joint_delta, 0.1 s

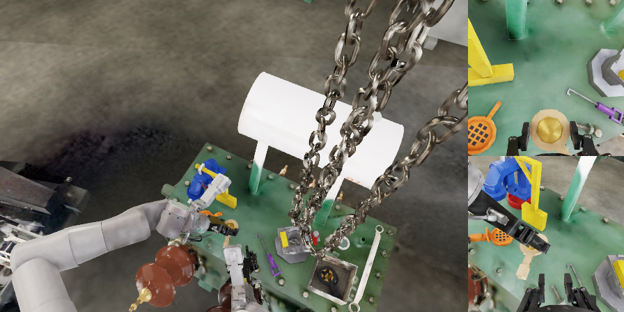R joints 33 17 -77 -111 60 33 -63, 396 93 126, 77 37 -51, 51 -85 15, 26. L joints -54 61 71 -105 -115 38 31, 460 170 90, 43 -38 -82, -23 -92 31, 56. Camera 149 0 1107, 47 22 -86, 43 -90 0

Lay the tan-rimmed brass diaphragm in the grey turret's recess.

R486460471534434483494501 L509507477467459465579460
